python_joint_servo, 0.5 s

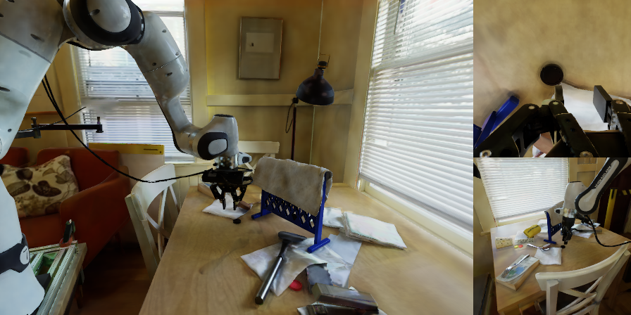R joints 11 30 10 -119 -2 156 -33, 577 231 66, 10 11 -99, -82 57 -2, 38. Camera 286 -528 430, 38 90 -21, 92 -39 1
arm.servo_j([0.185, 0.517, 0.174, -2.082, -0.043, 2.730, -0.574])
arm.gripper.move(0.038)

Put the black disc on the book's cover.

arm.servo_j([0.154, 0.650, 0.174, -1.947, -0.084, 2.651, -0.706])
arm.gripper.move(0.052)
